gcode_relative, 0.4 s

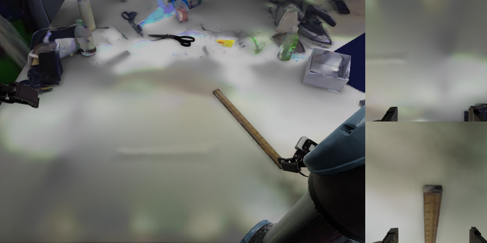R 453 -373 78, 59 35 -72, -50 87 0, 88. L 368 358 420, 46 -1 -89, 2 100 -1, 88. Camera -11 -18 842, 62 1 -79, 2 -100 0

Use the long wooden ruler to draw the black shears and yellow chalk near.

T1 G91 G1 X0.6 Y-0.4 Z0.5 A0.1 B-0.1 C-0.1 S87.6
